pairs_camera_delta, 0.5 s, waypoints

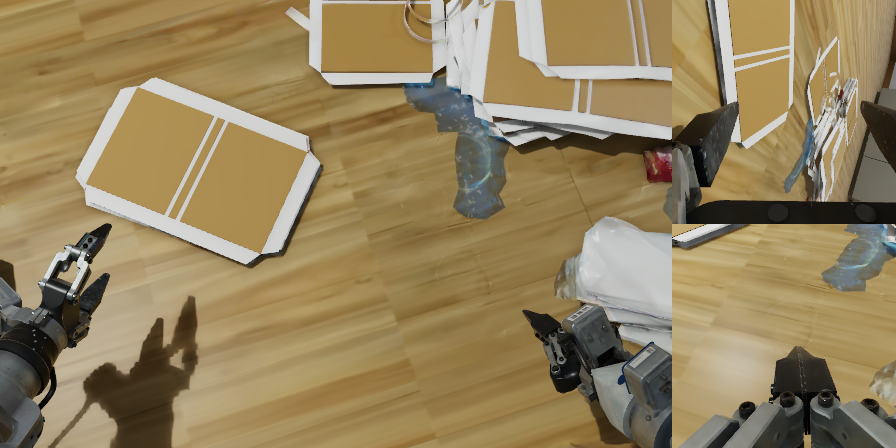R 226 107 1131, -45 -39 80, 81 -56 19, 0. L -260 33 1086, 31 -60 74, 18 -72 -66, 79. Camera 1209, 0 -33 -95

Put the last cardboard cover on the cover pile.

R: position x=+0 y=+0 z=+0 rotation rx=+0.0 ry=+0.0 rz=-0.1 | L: position x=+4 y=+2 z=-11 rotation rx=-0.1 ry=+0.5 rz=-0.4 grip=+1
